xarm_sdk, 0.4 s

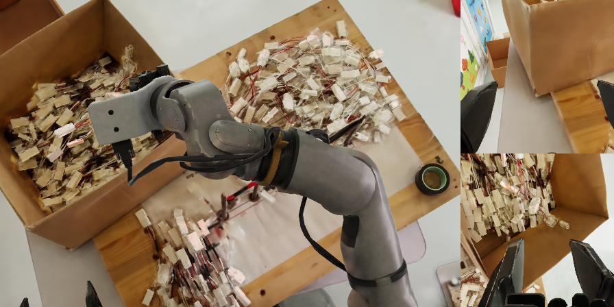R 401 -7 229, 59 23 -78, 81 -21 55, 39. L 231 215 147, 92 -23 -32, -24 -97 1, 82. Camera 107 19 873, 25 -14 -96, -48 -87 0
right.set_servo_cartesian([401.0, -6.7, 229.0, 144.8, -17.8, 87.7])
right.set_gripper_position(404)
left.set_servo_cartesian([231.0, 215.3, 146.6, 177.9, -71.2, -11.9])
left.set_gripper_position(850)

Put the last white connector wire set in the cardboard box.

right.set_servo_cartesian([399.3, -4.0, 231.0, 144.8, -18.6, 87.9])
right.set_gripper_position(419)
left.set_servo_cartesian([231.1, 215.4, 146.6, 177.8, -71.2, -11.8])
